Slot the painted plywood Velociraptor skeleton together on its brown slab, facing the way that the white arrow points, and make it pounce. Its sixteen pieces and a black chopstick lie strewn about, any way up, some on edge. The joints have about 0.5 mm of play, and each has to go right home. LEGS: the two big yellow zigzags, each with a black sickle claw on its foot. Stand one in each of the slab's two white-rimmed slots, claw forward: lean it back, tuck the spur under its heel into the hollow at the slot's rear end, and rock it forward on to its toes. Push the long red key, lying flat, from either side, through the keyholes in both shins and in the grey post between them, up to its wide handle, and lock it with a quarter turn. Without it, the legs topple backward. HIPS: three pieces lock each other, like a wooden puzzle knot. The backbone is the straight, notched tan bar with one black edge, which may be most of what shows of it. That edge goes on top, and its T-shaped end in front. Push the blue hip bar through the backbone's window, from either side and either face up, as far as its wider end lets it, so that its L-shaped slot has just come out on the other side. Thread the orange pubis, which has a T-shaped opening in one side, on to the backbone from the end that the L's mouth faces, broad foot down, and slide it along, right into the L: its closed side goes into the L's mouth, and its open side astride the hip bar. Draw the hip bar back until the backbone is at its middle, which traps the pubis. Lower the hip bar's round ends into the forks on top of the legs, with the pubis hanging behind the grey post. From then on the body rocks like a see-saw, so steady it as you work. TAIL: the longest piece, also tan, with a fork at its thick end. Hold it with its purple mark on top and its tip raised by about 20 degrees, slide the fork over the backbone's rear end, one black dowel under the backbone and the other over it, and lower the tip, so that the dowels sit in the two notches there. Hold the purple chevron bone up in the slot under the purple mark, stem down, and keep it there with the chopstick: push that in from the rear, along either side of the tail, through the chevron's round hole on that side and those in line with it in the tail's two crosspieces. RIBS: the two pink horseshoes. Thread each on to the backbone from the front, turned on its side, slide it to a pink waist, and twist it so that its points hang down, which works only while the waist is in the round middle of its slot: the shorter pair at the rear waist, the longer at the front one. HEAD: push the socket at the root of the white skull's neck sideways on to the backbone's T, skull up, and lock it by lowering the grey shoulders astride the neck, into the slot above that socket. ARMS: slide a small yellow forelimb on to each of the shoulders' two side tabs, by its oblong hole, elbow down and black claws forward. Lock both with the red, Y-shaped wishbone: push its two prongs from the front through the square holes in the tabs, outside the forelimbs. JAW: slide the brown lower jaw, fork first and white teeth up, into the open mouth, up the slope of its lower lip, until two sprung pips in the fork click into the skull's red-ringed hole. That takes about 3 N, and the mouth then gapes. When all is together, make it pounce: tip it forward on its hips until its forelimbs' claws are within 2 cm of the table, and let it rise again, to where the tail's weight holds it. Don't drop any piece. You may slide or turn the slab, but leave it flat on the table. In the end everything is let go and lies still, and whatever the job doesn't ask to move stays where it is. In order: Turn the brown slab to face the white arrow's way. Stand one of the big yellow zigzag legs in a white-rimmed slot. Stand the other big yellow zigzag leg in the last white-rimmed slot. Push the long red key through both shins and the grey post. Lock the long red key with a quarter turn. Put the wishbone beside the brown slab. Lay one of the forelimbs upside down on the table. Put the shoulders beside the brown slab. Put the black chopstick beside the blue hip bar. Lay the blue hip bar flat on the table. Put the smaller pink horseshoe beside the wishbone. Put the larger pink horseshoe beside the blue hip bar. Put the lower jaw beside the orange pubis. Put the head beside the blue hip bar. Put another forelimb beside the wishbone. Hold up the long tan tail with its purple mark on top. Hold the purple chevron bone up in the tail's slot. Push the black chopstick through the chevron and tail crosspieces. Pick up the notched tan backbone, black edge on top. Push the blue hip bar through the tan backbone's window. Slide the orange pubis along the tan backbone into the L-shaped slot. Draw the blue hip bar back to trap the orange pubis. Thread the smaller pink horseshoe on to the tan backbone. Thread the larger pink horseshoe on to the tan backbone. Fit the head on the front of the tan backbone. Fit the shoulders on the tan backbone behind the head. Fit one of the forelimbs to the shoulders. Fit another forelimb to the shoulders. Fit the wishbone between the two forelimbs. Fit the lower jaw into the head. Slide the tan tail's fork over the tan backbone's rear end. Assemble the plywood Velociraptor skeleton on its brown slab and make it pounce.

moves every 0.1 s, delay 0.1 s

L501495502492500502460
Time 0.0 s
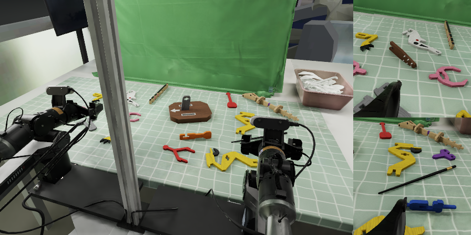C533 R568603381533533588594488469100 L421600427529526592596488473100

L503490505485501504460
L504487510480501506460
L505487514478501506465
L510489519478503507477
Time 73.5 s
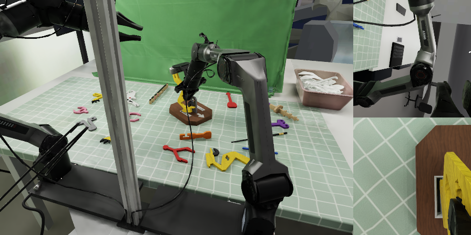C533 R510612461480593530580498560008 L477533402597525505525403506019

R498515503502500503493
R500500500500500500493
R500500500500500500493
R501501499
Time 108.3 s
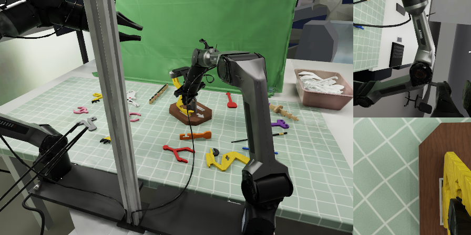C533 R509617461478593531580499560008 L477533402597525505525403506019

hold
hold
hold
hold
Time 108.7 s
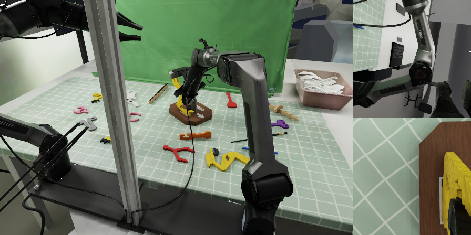C533 R510617461478593530580499560008 L477533402597525505525403506019

hold
R500502499
R500505497501500501493
R501505498
R501505500502500502493
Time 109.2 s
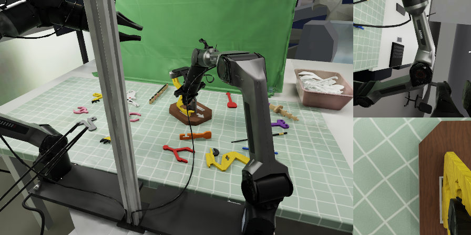C533 R510617461479593530580499560008 L477533402597525505525403506019

R502504501
R503504503
R503502504
R503500506
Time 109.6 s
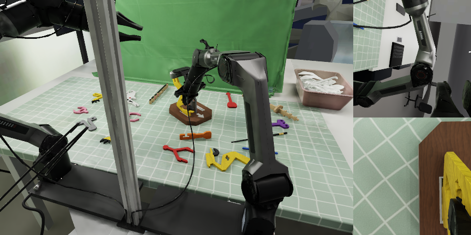C533 R510617461478592531580499560008 L477533402597525505525403506019

R501500505
R499499504
R498501502502500501493
R498503501503500501493
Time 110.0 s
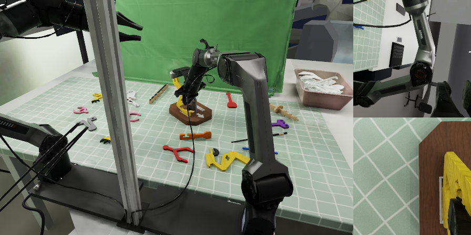C533 R510617461478593530580500560008 L477533402597525505525403506019

R499505501503501501493
R500506501503501502493
R500505503503501502493
R500504505503500502493
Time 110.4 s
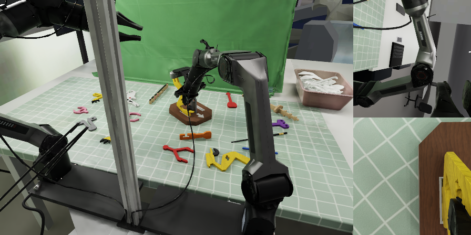C533 R510617461477592532580499560008 L477533402597525505525403506019

R500504505
R500504505
R500504505
R500504504
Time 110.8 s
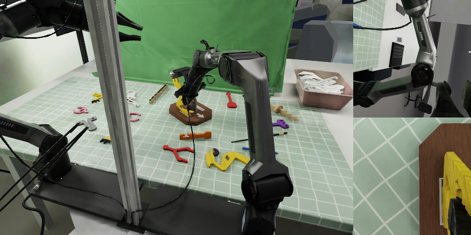C533 R510617461477592533580499560008 L477533402597525505525403506019

R500504504
R500504504
R500503504
R501503504
R501503503
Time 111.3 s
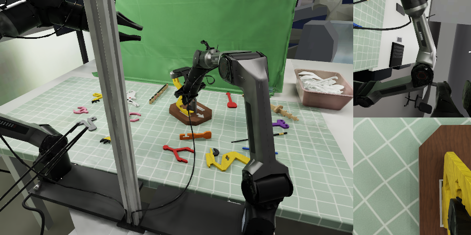C533 R509617461476591533580499560008 L477533402597525505525403506019

R501503502
R501502502
R501502502
R501501500498500498493
R500500497495500496493
R500500497495500496493
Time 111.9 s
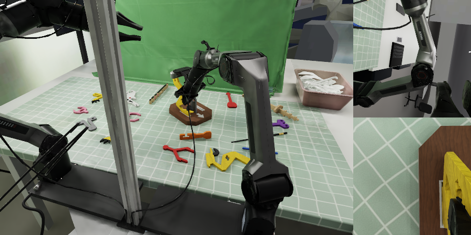C533 R509617461476591533580500560008 L477533402597525505525403506019

R501500497496500497493
R501500497497500498493
R501500496498500498493
R502500496
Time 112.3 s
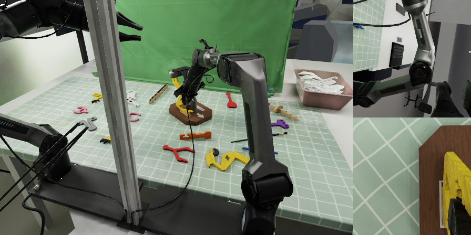C533 R509617462477592531580500560008 L477533402597525505525403506019

R501500496
R502500496
R502500496
R502500496
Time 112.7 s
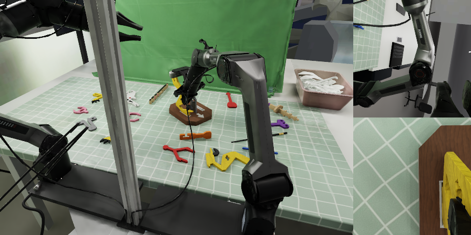C533 R509617462477592531580499560008 L477533402597525505525403506019

R504500499
R506499501500500499493
R503500500
R501501498
R501503497
R501505495
R502506496
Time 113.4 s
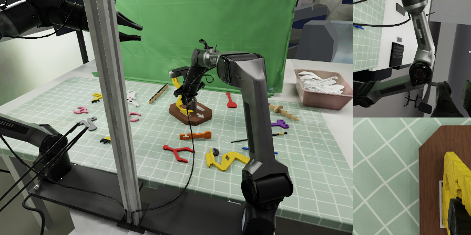C533 R509617462477592532580499560008 L477533402597525505525403506019

R504507498500500500493
R505505500
R506503502
R504501503
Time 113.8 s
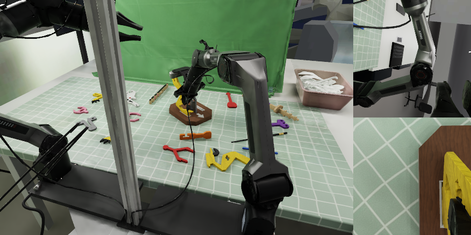C533 R509617461477592532580499560008 L477533402597525505525403506019

R503499503
R502502502501500500493
R501505501
R501504501
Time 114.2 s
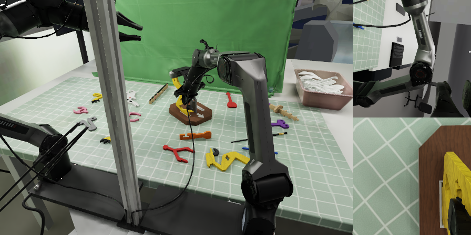C533 R509617462477592532580499560008 L477533402597525505525403506019

R501504501
R501504501
R501504501
R501504501
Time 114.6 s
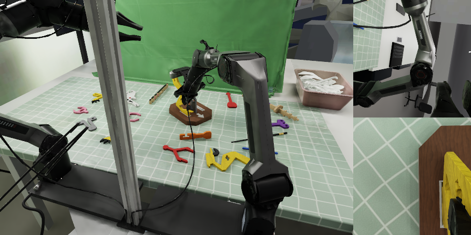C533 R509617462477592532580499560008 L477533402597525505525403506019

R501504501
R501504501
R501504501
R502502499499500499493
R502500497497500498493
R502500497498500498493
R502500497
R502500497
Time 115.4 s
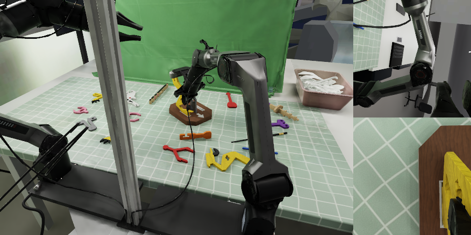C533 R509617462477592532580499560008 L477533402597525505525403506019

R502500497
R502500497
R502500497
R502500497
R502500497
R502504496
R502508495500500500493
R501505496
R501503497
R502501500
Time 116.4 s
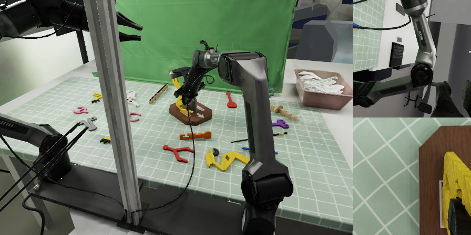C533 R509617461477591533580499560008 L477533402597525505525403506019

R504499503
R505500503
R506501503
R505504501
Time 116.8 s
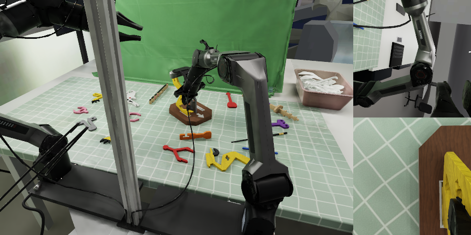C533 R509617462477592532580499560008 L477533402597525505525403506019

R504506500
R504506500501500500493
R502507498
R501508497
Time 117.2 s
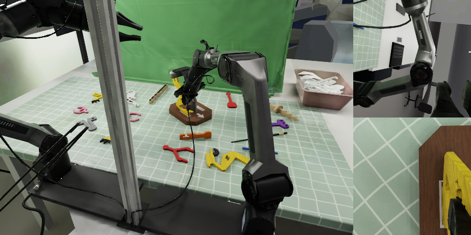C533 R509617461476591533580499560008 L477533402597525505525403506019

R501506500
R502504503501500500493
R502504503
R502505502
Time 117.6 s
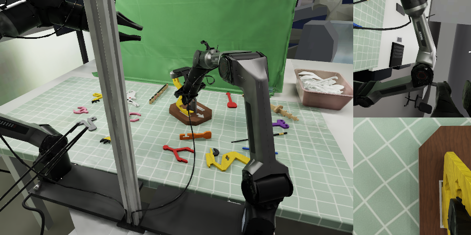C533 R509617461476591534580499560008 L477533402597525505525403506019

R502505502
R502504503
R502505503
R502504503
R502504503
R502504502
R501502500498500498493
R501500498495500496493
R501500498495500497493
R501501497497500497493
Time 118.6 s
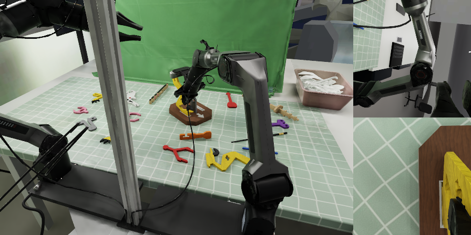C533 R509617462477592532580499560008 L477533402597525505525403506019

R502501497
R502501496
R502501496
R502501496
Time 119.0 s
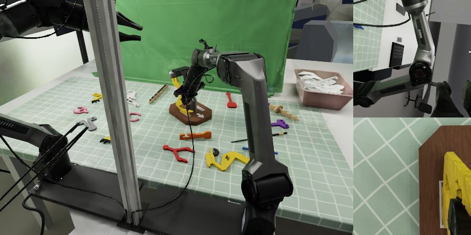C533 R509617462477592531580499560008 L477533402597525505525403506019

R502501496
R502501496
R504501499499500499493
R506500502500500500493
R507502501
R507505500
R505507498
R503508496
R501507496
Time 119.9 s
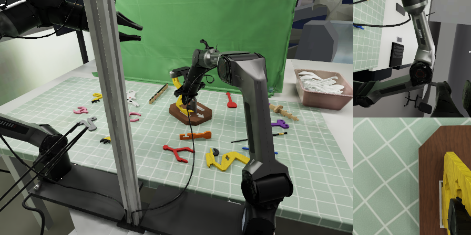C533 R509617462477592532580500560008 L477533402597525505525403506019

R500506496
R500503498500500499493
R501501500
R503501502
R504501503
R503503502501500500493
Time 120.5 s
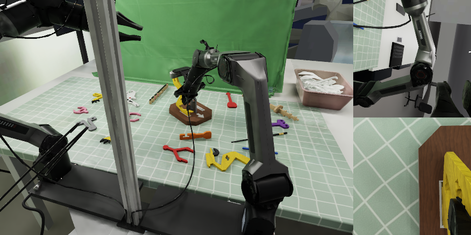C533 R509617462476592532580499560008 L477533402597525505525403506019

R501505501
R501506501
R501505501
R501505501
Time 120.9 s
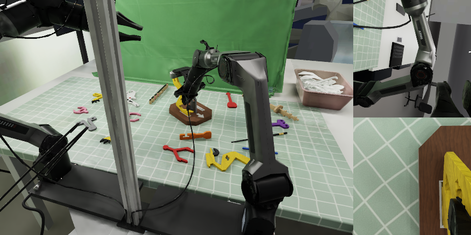C533 R509617461476591533580499560008 L477533402597525505525403506019

R501505501
R501505501
R501505501
R501505501
R501505501
R501505501
R501504500498500499493
R500502499496500497493
R500502499496500497493
R500503498497500497493
R501503498
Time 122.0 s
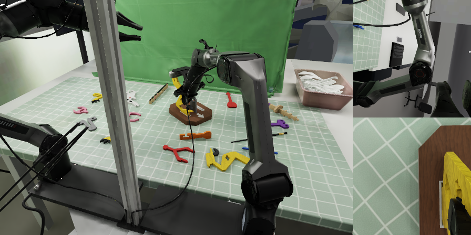C533 R509617462477592531580499560008 L477533402597525505525403506019

R501503498
R501503498
R501503498
R501503498
R501503498
R500503497
R500503496
R500503497
R500503497
R500503497
R500503497
R500503497
R500503496
R500503497
R500503497
R499503496
R497503495
R497503495
R498503495
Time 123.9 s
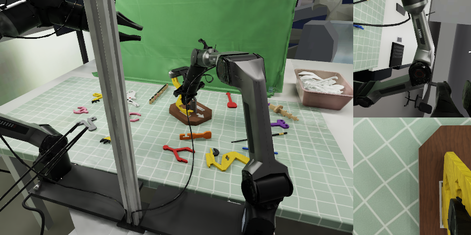C533 R509617462478593531580499560008 L477533402597525505525403506019

R498503495
R498503495
R498503495
R498503495
R498503495
R498503495
R500501496
R502498497
R502499497
R502499497
R502499497
R502499497
R502499497
R502499497
R501498498
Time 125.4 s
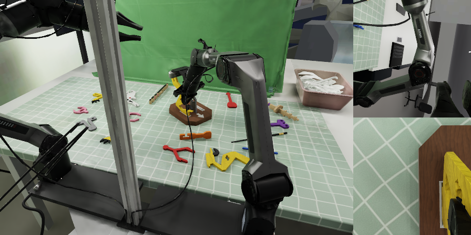C533 R509617462479593531580499560008 L477533402597525505525403506019

R501499498
hold
hold
hold
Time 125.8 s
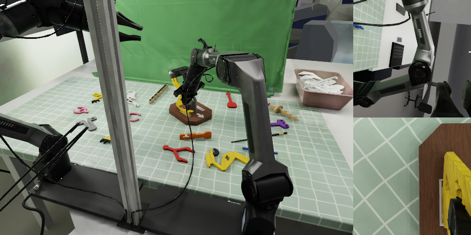C533 R509617461479593530580499560008 L477533402597525505525403506019

R501496499498500499493
R501494499496500497493
R501494500497500498493
R499495502
R497496503
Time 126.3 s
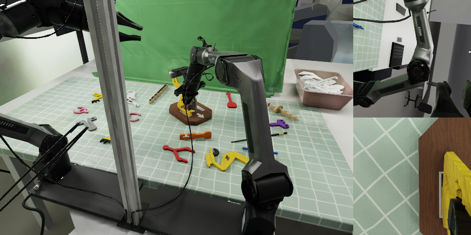C533 R510617460482595525580500560008 L477533402597525505525403506019

R497496503
R497496503
R497496503
R497496503
R497496503
R497496503
R498496503
R498497502
R498497502
R498497502
R498497502
R498497502
R498497502
R498497502
R498498502
R499498501
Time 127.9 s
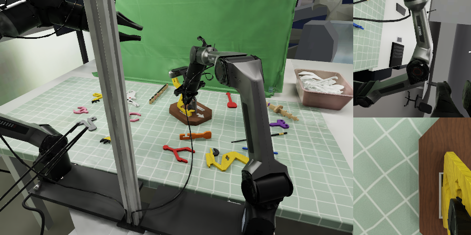C533 R510617460482595525580499560008 L477533402597525505525403506019

R499498501
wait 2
R501501500
R503504500
R503506499499500500493
R504508500
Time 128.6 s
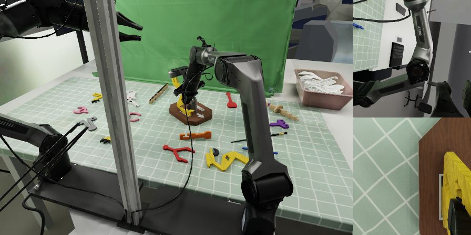C533 R510617461481595526580499560008 L477533402597525505525403506019

R504510500
R504509499
R504509499
R505509499
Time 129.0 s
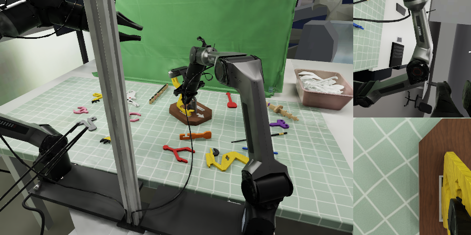C533 R510617461481595526580499560008 L477533402597525505525403506019

R505509499
R505508499
R505508498
R504507498
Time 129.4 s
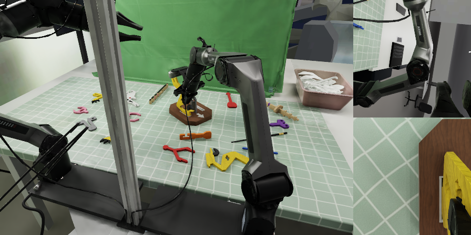C533 R510617461481594527580499560008 L477533402597525505525403506019

R500500500500500500493
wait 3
R499499500
R498498501501500501493
R497499502503500502493
R497499504504500502493
R495500505504500503493
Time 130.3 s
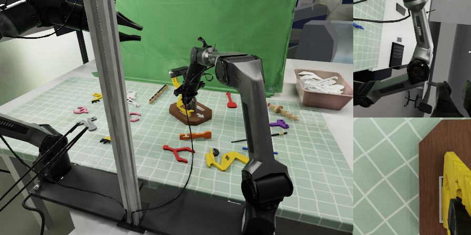C533 R509617461480594527580500560008 L477533402597525505525403506019

R494500506504500503493
R495500505503500502493
R496500503
R497500502
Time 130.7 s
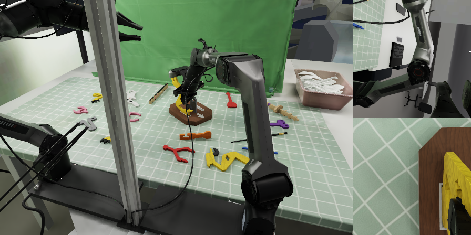C533 R508617463478593530580500560008 L477533402597525505525403506019

R497499502
R498500501
R498500501
R498500501
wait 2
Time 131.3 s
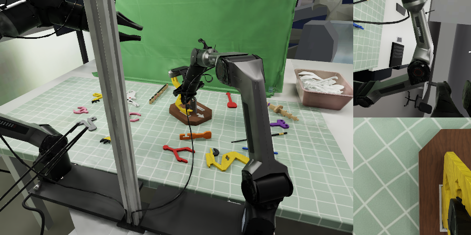C533 R508617463477592531580499560008 L477533402597525505525403506019

R501500498503500502493
R503501496505500504493
R503501496507500506493
R504502496508500507493
R504502496508500507493
